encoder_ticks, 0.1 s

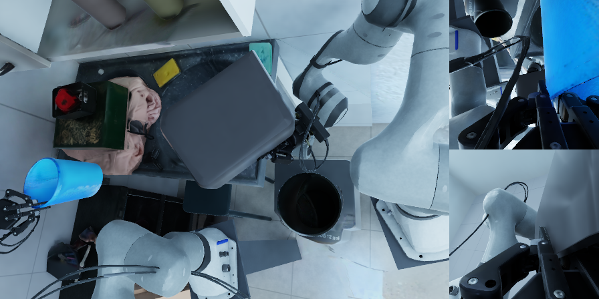R joints -27 77 34 -125 48 81 -9, 200 23 150, -41 57 71, 91 31 27, 10. L joints -35 -79 69 -113 22 67 115, 200 604 365, 11 -73 -68, 96 -11 27, 10. Camera -75 -195 950, 36 34 -87, -20 -88 -43
1741,2920,2439,623,2599,2964,1943,10,1646,1152,2837,767,2303,2806,3356,10

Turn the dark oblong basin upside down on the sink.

1744,2944,2420,593,2640,3009,1918,0,1646,1152,2837,767,2303,2806,3356,0
